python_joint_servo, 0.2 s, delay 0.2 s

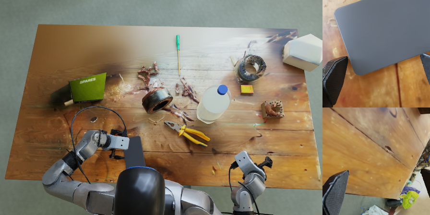R joints 45 -48 -38 -45 -20 52 50, 127 -402 103, 45 -44 -78, 47 -63 62, 82. L joints -25 73 -39 -21 -14 20 -62, 192 131 13, -7 -51 -86, -99 11 2, 82. Camera 66 -45 1017, 29 2 -96, 3 -100 -1
right.servo_j([0.794, -0.835, -0.667, -0.779, -0.341, 0.905, 0.865])
right.gripper.move(0.082)
left.servo_j([-0.428, 1.283, -0.674, -0.372, -0.252, 0.341, -1.074])
left.gripper.move(0.082)

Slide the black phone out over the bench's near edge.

right.servo_j([0.825, -0.818, -0.655, -0.789, -0.379, 0.891, 0.827])
left.servo_j([-0.426, 1.252, -0.674, -0.415, -0.272, 0.372, -1.047])
